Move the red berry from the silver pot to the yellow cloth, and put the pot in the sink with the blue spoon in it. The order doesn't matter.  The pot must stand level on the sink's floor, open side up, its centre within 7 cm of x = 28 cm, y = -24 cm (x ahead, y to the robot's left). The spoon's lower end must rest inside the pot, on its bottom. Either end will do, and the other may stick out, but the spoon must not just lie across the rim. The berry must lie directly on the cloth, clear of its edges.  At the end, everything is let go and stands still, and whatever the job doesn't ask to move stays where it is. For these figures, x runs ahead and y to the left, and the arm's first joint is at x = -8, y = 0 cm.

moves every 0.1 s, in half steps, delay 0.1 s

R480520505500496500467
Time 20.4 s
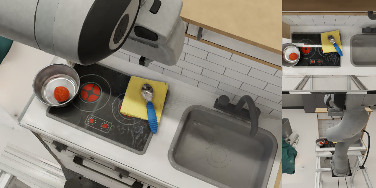C566 R489632328500600499592500461079e446544223

R461540512500494500467
R427576520500488500484
R400608527501484502505
R382632532498482501500
R376642533498482501500
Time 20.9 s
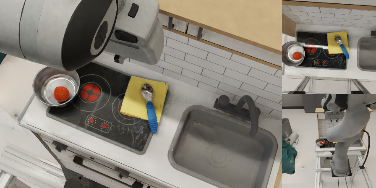C566 R480640331501600501595500469046e448543226

R378648533496476502500
R382650536497470504500
R393656535496460504500
R399662534495450503500
R417660530495440503500
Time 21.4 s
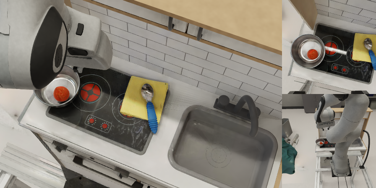C566 R458664337502600502599499489046e453539247

R432656529493432504500
R444646532493430504500
R452638533495430503500
R462616528495440503500
R471596523495452503500
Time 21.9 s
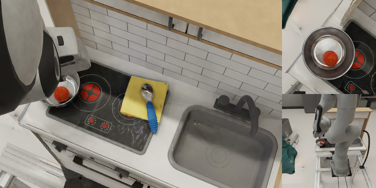C566 R446687341501600501596498529046e457542279

R484566517496468502500
R492540515498482501500
R496524511500490500500
R499514507500492500500
R500512504501494502500
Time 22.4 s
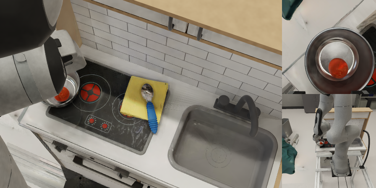C566 R444696343500600499590500543046e457548293

R499512503501494502500
R501510502
R501510502
R501506502
hold
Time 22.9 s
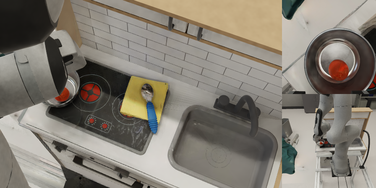C566 R444698343500600500589500545046e457549294

hold
hold
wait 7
R509522509500496500500
R519546520500494500500
R523574524499492498500
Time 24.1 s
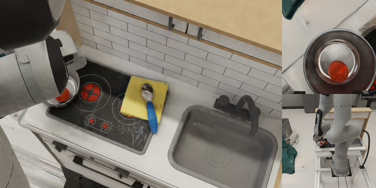C566 R444698344500600500589500546046e457550296

R519596524497492499500
R509598518
R499590512
R495576509
R495564509
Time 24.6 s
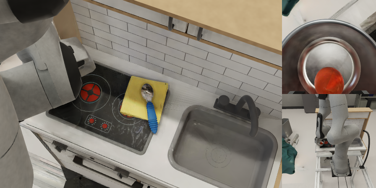C566 R447711346500600499587501549046e457559308

R497544508
R497528508
R499514507502500499495
R498508505502502499495
R498506505502502499494
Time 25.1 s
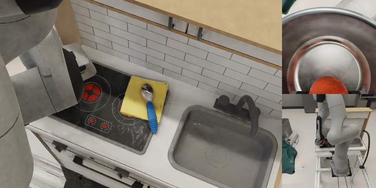C566 R447717347499600499587501549040e455565314

R497506504499502498494
R496506502499502498495
R498506501500502500495
R497472499500502500507
R499440498
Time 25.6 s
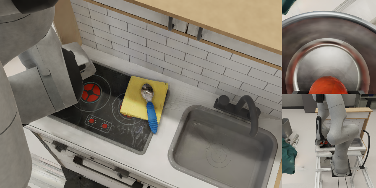C566 R447717347500600500586500550039e454564313

R518394496500508500500
R539354488502512499500
R598374467505522497500
R648410447511532495500
R679454429511536495500
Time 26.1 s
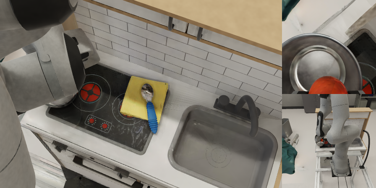C566 R453704350500600503590498543039e460556304

R685484424514536497500
R676510435515534499500
R667526446515532499500
R615560472509520500500
R568586493504508500500
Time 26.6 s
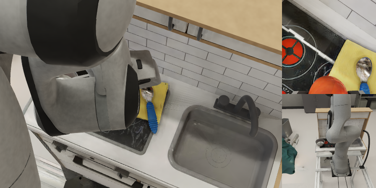C566 R488703340506599511598492518039e471555301

R526586507
R504578512
R498552510
R496526506
R496508506
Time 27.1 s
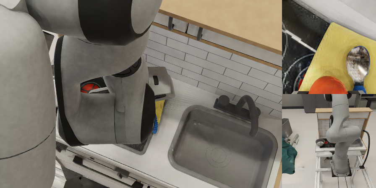C566 R494716339506599512598492516039e477566312

R497500504
R497500504
R496500502
R496500502
hold
hold
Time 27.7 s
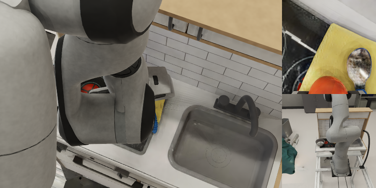C566 R494716340506599512598492516039e477567313

hold
hold
hold
hold
R501500497500500500515
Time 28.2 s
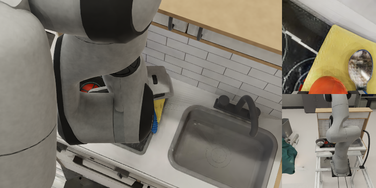C566 R493716341506599513598492517039e477567313

R501500497500500500515
R501500497500500500510
hold
R503496501
R503496501
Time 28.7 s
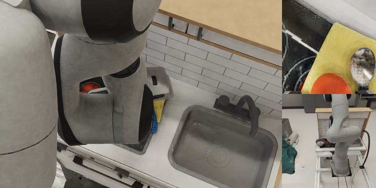C566 R493717340506599512598492517054e478567312

R500462496
R498428492
R525406456504500507495
R552394421504500512495
R567410402504500516494
R575430398503500514494
R549454427502498508495
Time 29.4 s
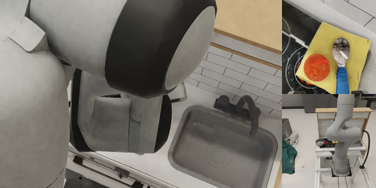C566 R501705333500599516599498516042e487558298

R519472457499496503496
R493484481496494500500
R479490497494494501500
R480490496493496499506
R489490492495498498500
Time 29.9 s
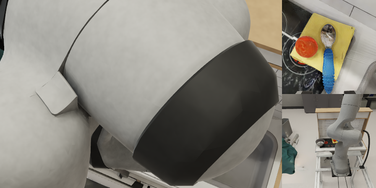C566 R506702327496598518599501516031e495554286

R496490491
R498492492
R499496494
hold
hold
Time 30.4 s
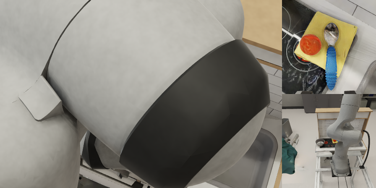C566 R505701326497599516599500517032e494553285

hold
hold
hold
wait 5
R501526520
R501548538
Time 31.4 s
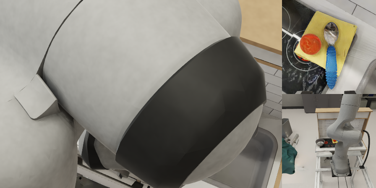C566 R505701326498599516599500517032e493553286

R502578553
R502602564
R502604553
R503598538
R508580525
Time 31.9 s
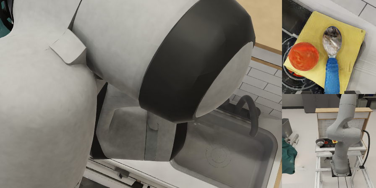C566 R504711332497599515598500518032e494562298

R511564517
R512542514502502499495
R511526513504502498495
R508514512504502498495
R508510512
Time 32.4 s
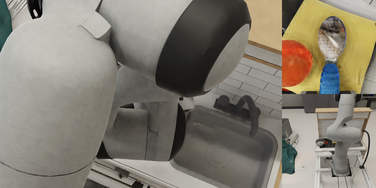C566 R504720334496599514598501517024e497570306

R507508510
R507508510
R504508507
R503506505
R501506502
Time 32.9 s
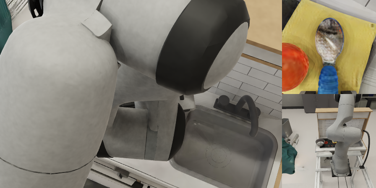C566 R505720335497599516599500515025e497571307

R502506499500498500495
R502506499500498500495
R502506499500498500495
R501506497498500501491
R501506497498500501495
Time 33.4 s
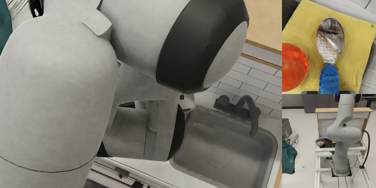C566 R505720335497599517599500516022e497571307

R499506498498500501495
R499506498498500501495
R499506498498500501506
R499506498
R499506498
R499506498
R499506498
R499506498
R499506498
R499504498
R499504498
R499504498
R499506498
R499504498
R508478494
R515450490
R511402486497498499500
R505354479495498498500
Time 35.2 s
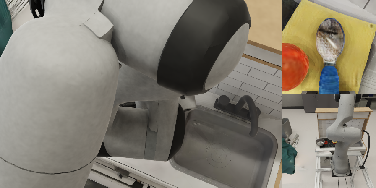C566 R505719336497599516599500516022e496570305

R447352484488490493500
R391366483479486484500
R337398487470482479500
R301424498467482478500
R291436505466484477500
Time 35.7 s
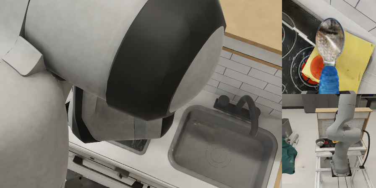C566 R494703337501600507597497526022e484554294

R306442505468484476500
R333446500472486476500
R352450502475488477500
R393456504479494479500
R424464504485496483500
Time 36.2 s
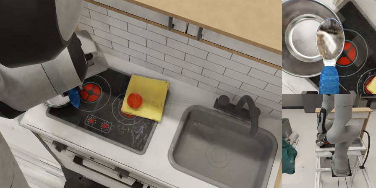C566 R455697340513598488591493541022e460548292

R467472501491500487500
R498476496495504489500
R514480493498508492500
R516482492498508492500
R515482490499508494500
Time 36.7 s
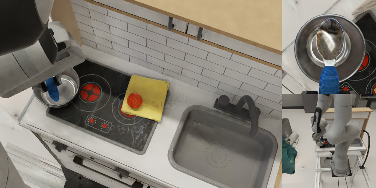C566 R446695342517597484589492545022e456547292

R515482490499506494500
R514482493500506496500
R511484495
R506488495
R501494493
